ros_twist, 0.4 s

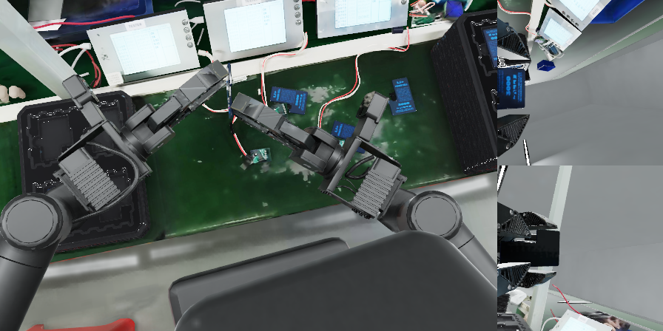R 369 -8 230, 65 73 21, 22 8 -97, 32. L 417 10 250, 47 -88 4, -22 -7 97, 69. Camera 151 26 850, 20 -4 -98, -22 -98 0

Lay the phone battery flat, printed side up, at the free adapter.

right_twist: {linear: {x: 0.000, y: 0.000, z: 0.000}, angular: {x: 0.00, y: 0.00, z: 0.00}}
right_gripper: {position: 0.019}
left_twist: {linear: {x: -0.005, y: -0.007, z: 0.000}, angular: {x: 0.00, y: 0.00, z: 0.00}}
left_gripper: {position: 0.055}
